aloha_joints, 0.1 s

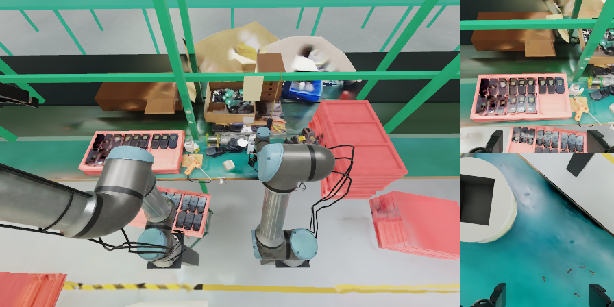R joints 89 -64 117 -143 -90 -41, 521 -189 31, -1 0 -100, -64 77 1, 88. L joints -1 -85 -28 -156 60 -90, 270 525 785, 49 0 -87, -1 -100 -1, 88. Camera -101 -16 1126, 53 0 -85, -1 -100 -1
[-0.012, -1.488, -0.480, -2.730, 1.053, -1.576, 1.00, 1.550, -1.120, 2.050, -2.496, -1.570, -0.720, 1.00]

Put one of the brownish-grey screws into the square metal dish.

[-0.012, -1.488, -0.480, -2.730, 1.053, -1.576, 1.00, 1.550, -1.120, 2.050, -2.497, -1.570, -0.720, 0.54]
